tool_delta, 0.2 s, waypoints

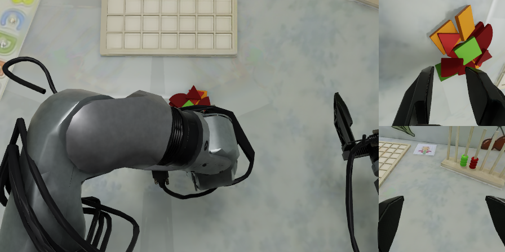R 241 576 117, -16 32 94, 99 1 17, 82. L 13 656 85, -6 93 37, -14 -38 91, 31. Camera 686, 0 99 13, 100 0 0

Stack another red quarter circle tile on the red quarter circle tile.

R500500500500500500500 L501501506500500500499
